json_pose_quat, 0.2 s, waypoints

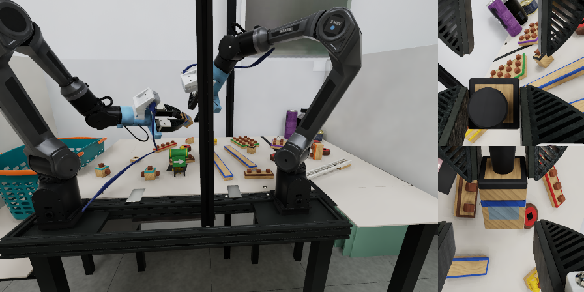R 234 -36 203, 44 46 -77, 73 32 60, 50. L 232 18 187, 48 -87 -13, -73 -31 -61, 31. Camera -494 -54 318, 95 -8 -31, -9 -100 0
{"right": {"position": [0.234, -0.036, 0.203], "rotation": [0.074, 0.483, 0.809, 0.327], "gripper": 0.050}, "left": {"position": [0.232, 0.018, 0.187], "rotation": [0.132, 0.486, -0.572, 0.648], "gripper": 0.031}}

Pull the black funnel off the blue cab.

{"right": {"position": [0.235, -0.031, 0.205], "rotation": [0.072, 0.482, 0.809, 0.330], "gripper": 0.049}, "left": {"position": [0.231, 0.017, 0.187], "rotation": [0.133, 0.485, -0.573, 0.648], "gripper": 0.000}}
